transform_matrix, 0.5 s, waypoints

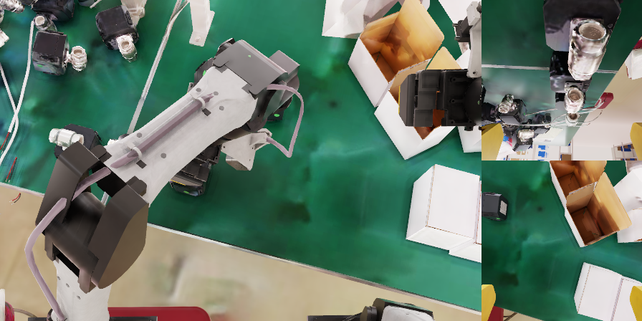R 279 -276 329, 50 -1 -87, 1 -100 2, 94. L 299 79 154, 15 53 -84, -98 21 -4, 91. Camera -11 4 864, 36 -2 -93, -1 -100 2
right matrix: 0.866 0.014 0.499 0.279 0.021 -1.000 -0.008 -0.276 0.499 0.017 -0.867 0.329; gripper: 0.094
left matrix: -0.152 -0.977 0.150 0.299 -0.824 0.209 0.526 0.079 -0.545 -0.044 -0.837 0.154; gripper: 0.091

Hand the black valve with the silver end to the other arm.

right matrix: 0.867 0.015 0.498 0.279 0.022 -1.000 -0.008 -0.276 0.498 0.018 -0.867 0.329
left matrix: -0.015 -1.000 0.024 0.412 -0.953 0.007 -0.304 0.113 0.304 -0.027 -0.952 0.200; gripper: 0.092
